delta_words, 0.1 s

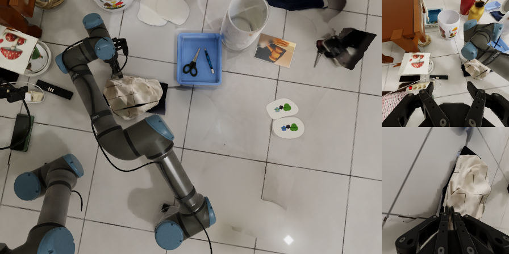R -340 1278 371, 15 88 -44, 28 -47 -84, 9. L -610 920 233, 14 88 45, 95 2 -31, 87. Camera 1342, 0 100 9, 100 0 0

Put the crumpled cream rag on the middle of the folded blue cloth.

R up 2 tipaway 0 open 27 L open 1
